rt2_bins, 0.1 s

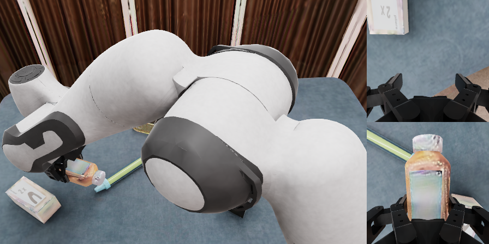R 385 287 113, 1 0 -100, -93 35 -1, 58. L 343 558 108, 0 4 -100, -85 53 2, 85. Camera -96 -9 814, 68 -1 -73, -2 -100 0

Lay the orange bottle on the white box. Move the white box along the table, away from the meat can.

0 125 135 128 128 129 124 203 128 131 128 127 128 128 0
